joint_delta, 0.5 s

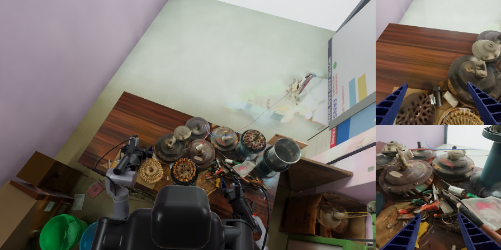R joints 37 -41 10 -122 -26 1 -88, 292 -280 89, 89 23 -39, 25 -97 -1, 63. L joints -8 9 7 -137 14 84 92, 439 220 210, 80 -11 -59, -15 -99 -1, 103. Camera 58 -32 1267, 44 0 -90, 3 -100 2

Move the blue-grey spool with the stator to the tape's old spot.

R363434687637566212522501
